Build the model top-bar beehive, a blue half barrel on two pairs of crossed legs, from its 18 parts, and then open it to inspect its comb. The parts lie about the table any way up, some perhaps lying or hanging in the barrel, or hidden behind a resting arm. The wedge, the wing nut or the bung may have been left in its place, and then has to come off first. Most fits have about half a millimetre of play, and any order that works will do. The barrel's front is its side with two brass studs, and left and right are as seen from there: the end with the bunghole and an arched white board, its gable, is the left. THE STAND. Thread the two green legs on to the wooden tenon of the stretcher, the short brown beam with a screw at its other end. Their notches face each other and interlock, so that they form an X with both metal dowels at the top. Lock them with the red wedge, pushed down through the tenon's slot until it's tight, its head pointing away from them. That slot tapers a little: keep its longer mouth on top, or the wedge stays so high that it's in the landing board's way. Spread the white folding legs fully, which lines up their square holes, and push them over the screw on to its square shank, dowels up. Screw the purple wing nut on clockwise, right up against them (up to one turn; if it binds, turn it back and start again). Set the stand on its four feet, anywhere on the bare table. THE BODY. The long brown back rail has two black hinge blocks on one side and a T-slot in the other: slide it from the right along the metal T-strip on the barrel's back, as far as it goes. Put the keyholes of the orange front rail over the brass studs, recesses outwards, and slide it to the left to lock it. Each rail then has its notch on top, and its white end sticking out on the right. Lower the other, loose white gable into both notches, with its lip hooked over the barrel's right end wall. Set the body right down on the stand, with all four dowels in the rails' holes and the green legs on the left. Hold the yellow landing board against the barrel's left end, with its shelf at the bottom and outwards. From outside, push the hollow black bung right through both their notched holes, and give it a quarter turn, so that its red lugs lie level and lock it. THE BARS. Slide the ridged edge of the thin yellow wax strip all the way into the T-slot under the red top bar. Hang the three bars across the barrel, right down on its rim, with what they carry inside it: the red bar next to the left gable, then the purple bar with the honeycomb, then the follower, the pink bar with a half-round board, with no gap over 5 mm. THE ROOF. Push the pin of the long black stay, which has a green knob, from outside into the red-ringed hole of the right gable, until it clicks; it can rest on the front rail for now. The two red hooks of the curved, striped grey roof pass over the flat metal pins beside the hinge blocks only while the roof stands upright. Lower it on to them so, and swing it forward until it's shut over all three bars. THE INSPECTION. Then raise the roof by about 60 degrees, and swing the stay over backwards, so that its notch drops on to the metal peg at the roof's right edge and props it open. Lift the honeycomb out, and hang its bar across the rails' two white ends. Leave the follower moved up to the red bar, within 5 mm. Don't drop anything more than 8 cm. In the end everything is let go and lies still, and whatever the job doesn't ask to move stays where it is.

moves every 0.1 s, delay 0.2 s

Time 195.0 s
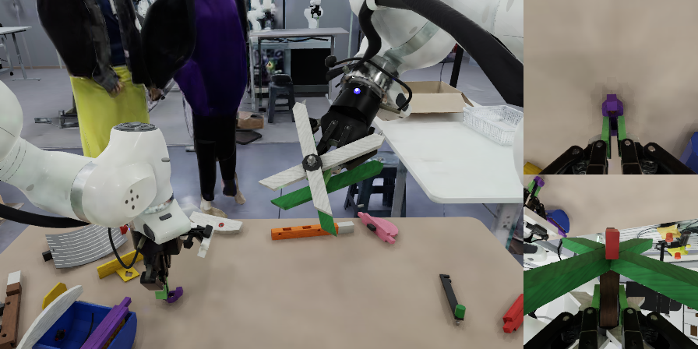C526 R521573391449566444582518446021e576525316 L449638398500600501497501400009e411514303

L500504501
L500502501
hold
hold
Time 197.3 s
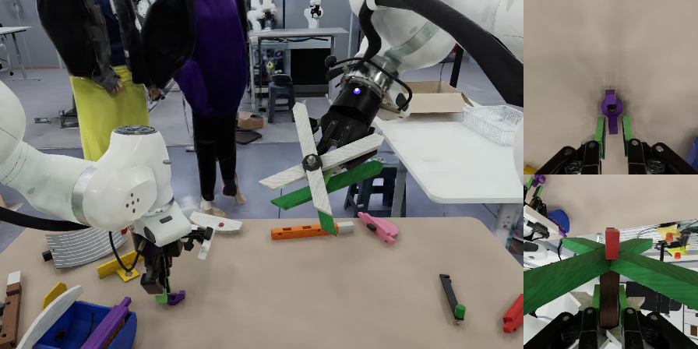C526 R521573391449566444582518446021e576525316 L449637399501600502497502400022e410514303

L499491499
L501497500
hold
hold
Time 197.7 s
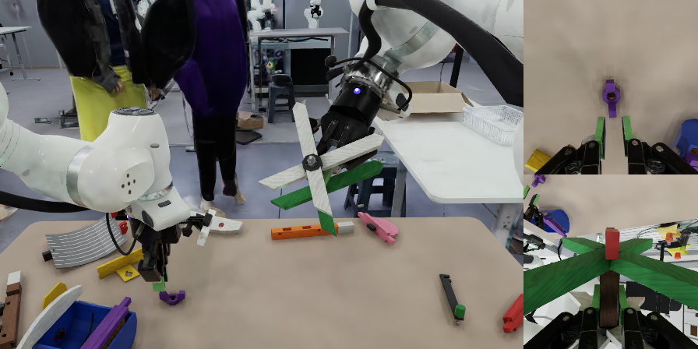C526 R521573391449566444582518446021e576525316 L449632399500600501497501400022e408513301

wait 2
L501499500500492499500
L501498500500484499500
L501496500500482500509
L502495500500483500509
L502495499500483500512
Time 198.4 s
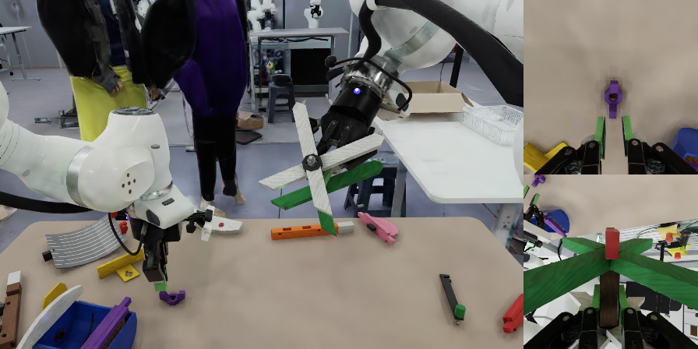C526 R521573391449566444582518446021e576525316 L449631399501600501516501401023e408513301

L501495499500482501500
L501495499500482501509
L501495500500483500505
L501495500500483500509
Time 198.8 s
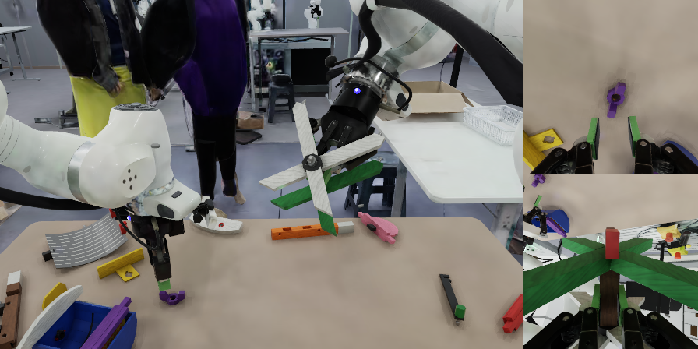C526 R521573391449566444582518446021e576525316 L450630399500600501542501409037e408513301

L501495499499482500505
L502495499499482500511
L502495499500483500507
L502496499500483500512
